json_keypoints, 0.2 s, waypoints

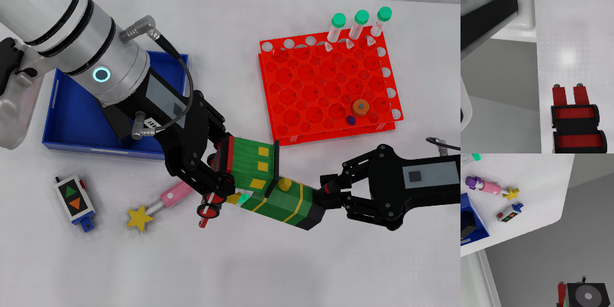R 296 -74 337, -4 96 -27, -93 6 36, 16. L 318 38 373, -33 -58 -75, 93 -6 -36, 48. Camera 172 31 932, 27 0 -96, 0 -100 0
{"right": {"points": [301.8, -189.3, 369.5, 313.1, -74.9, 330.6, 279.7, -72.9, 343.5]}, "left": {"points": [357.2, 107.7, 463.0, 349.7, 36.2, 361.1, 286.5, 40.5, 385.3]}}

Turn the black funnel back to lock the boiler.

{"right": {"points": [301.1, -188.6, 367.4, 305.7, -73.3, 332.8, 287.1, -72.2, 340.0]}, "left": {"points": [356.8, 110.4, 460.3, 329.4, 37.9, 367.8, 307.1, 39.5, 376.3]}}
